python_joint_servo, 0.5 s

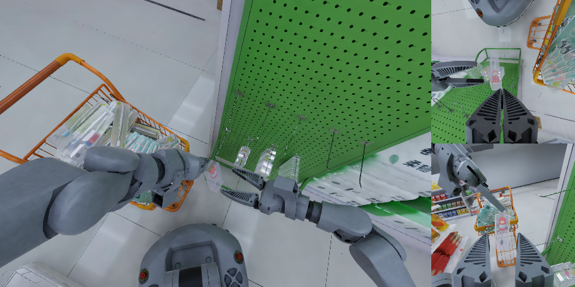R joints -85 -57 29 -124 56 -32 40, 454 -177 846, 52 75 -41, 76 -62 -19, 79. L joints -97 -4 157 -109 9 -9 15, 521 -101 888, 30 -50 -81, 57 77 -27, 1. Base. Camera 342 -63 1431, 40 -13 -91, -15 -99 8
right.servo_j([-1.479, -1.002, 0.501, -2.173, 0.971, -0.563, 0.696])
right.gripper.move(0.079)
left.servo_j([-1.697, -0.077, 2.743, -1.899, 0.160, -0.150, 0.257])
left.gripper.move(0.001)
base.move(0.000, 0.000, 0.000)

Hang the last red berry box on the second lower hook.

right.servo_j([-1.464, -1.009, 0.473, -2.174, 0.968, -0.576, 0.675])
right.gripper.move(0.076)
left.servo_j([-1.695, -0.076, 2.743, -1.896, 0.166, -0.150, 0.261])
left.gripper.move(0.000)
